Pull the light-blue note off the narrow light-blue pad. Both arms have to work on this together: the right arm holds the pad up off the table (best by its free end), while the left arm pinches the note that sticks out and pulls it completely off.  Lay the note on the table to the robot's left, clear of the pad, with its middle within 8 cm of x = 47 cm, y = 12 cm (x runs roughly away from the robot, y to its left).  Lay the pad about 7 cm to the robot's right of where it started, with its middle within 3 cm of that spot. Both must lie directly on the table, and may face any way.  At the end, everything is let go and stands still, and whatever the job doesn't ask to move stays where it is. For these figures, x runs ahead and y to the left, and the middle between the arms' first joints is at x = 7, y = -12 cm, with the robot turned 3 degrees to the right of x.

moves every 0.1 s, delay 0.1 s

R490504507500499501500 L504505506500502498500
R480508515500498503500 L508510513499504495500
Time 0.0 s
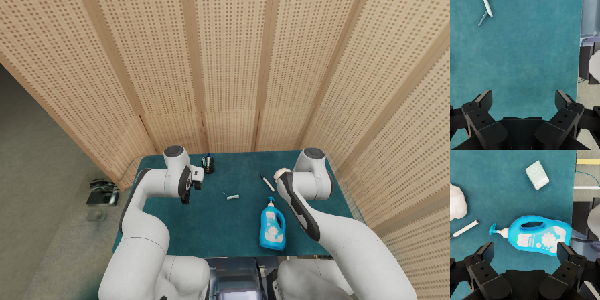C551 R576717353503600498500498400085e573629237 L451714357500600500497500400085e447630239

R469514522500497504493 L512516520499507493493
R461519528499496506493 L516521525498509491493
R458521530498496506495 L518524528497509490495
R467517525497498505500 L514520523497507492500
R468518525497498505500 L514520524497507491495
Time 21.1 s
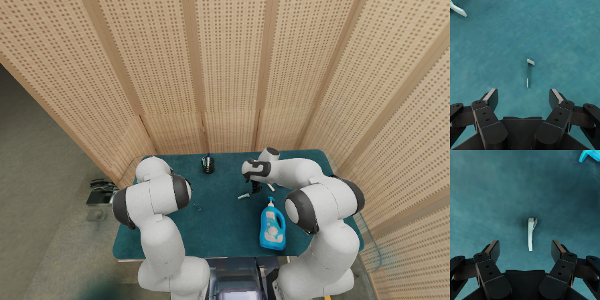C551 R530766393472596492535502406070e567631309 L437767379550584479447511416070e443632313

R505498493498500497500 L498498495495500501500
R505498494498500497500 L497498495496500501500
R505498494498500497500 L497498495496500501500
R505497494498500497500 L497498495496501501500
R505497494498500497500 L497498495496501501500
R505498494498500497500 L497498495496500501500
R505498494498500497500 L498498496496500501500
R505497494498500497500 L498498496496500501500
R505497494498500497500 L498498496496500501500
R505497494498500497500 L498498496496500501500
R505497494498500497500 L498498496496500501500
R505497494498500497500 L498497497496500501500
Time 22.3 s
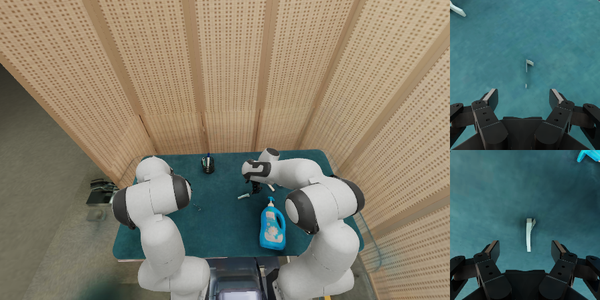C551 R530766392472596492535502406070e567631309 L437767378549584478447509416070e443632313

R504497494 L498497499
R503497496 L498498501
R502496497 L499498502
R502497497 L499498502
R502497498 L499498502
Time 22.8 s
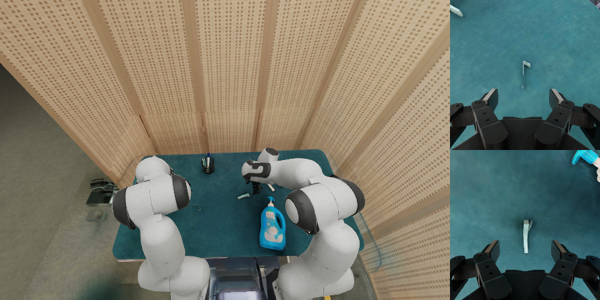C551 R531766391474596490535500406070e567631309 L436767377549584476447507415070e443632313

R502497498 L499498502
R502497498 L499498502
R501497498 L499499502
R501497498
R501497498
R501497498
R501497498
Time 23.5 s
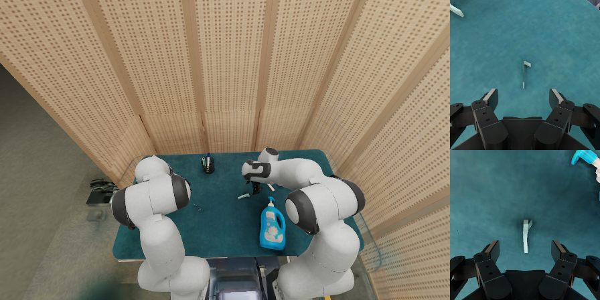C551 R531766391474596490535500406070e567631308 L436766378549584476447507415070e443632313

R501498498
R501499499
hold
hold
hold
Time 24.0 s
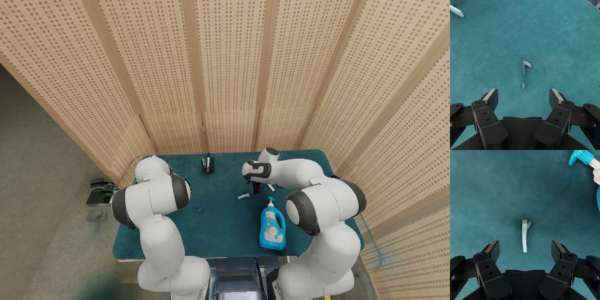C551 R531765391474596490535500406070e567631308 L436766378549584476447507415070e443632313

hold
hold
hold
hold
hold
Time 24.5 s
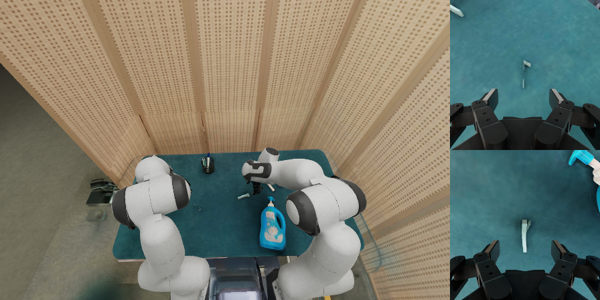C551 R531765391474596490535500406070e567631308 L436767378549584476447506415070e443632313

hold
hold
hold
hold
hold
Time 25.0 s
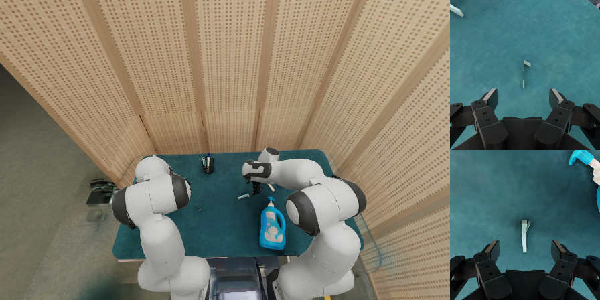C551 R531765391474596490535500406070e567631308 L436767378549584476447506415070e443632314

done
